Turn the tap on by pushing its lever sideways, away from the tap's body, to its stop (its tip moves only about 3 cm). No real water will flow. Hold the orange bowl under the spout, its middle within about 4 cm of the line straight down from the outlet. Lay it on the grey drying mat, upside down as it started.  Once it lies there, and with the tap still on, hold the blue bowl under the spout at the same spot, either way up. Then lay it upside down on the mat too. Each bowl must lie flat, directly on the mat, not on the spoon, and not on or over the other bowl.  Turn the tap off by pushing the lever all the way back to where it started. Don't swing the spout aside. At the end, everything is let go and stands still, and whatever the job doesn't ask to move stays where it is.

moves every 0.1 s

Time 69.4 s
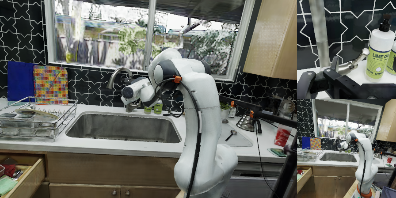C516 R490580550514526596599500485087e534515399

R500503500
R498502502
R498501503
R498500503
R498500503
R498500503
R498500503
R498500503
R498500503
R498500503
R498500503
R499501503
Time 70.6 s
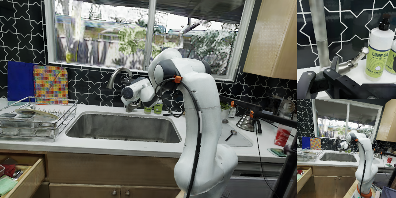C516 R490581550514526596599500485087e534515399

R499501503
R499501502
hold
hold
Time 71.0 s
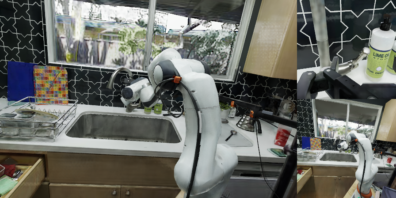C516 R489581550514526596599500485087e534515400

hold
hold
hold
hold
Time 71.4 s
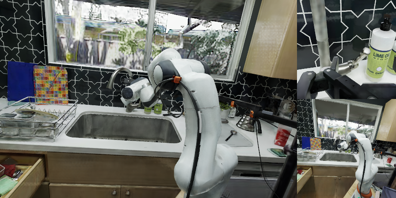C516 R489581550514526596599500485087e533515400

done
